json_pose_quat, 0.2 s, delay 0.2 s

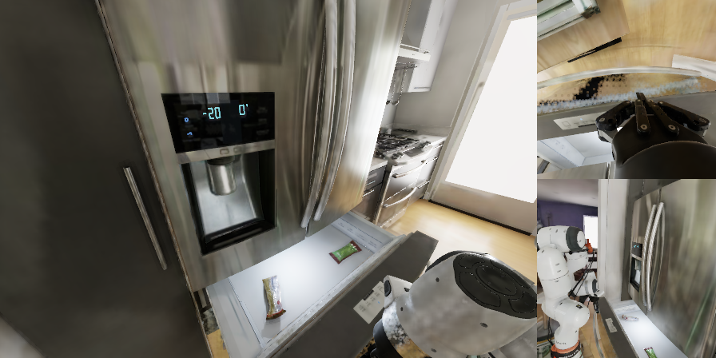R 267 273 -20, 22 0 -98, 32 95 7, 0. Camera 265 549 514, 67 -61 -41, -68 -73 -3
{"arm": {"position": [0.267, 0.273, -0.020], "rotation": [0.107, 0.165, 0.980, 0.016], "gripper": 0.000}}

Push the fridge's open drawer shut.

{"arm": {"position": [0.265, 0.261, -0.044], "rotation": [0.106, 0.163, 0.981, 0.003]}}
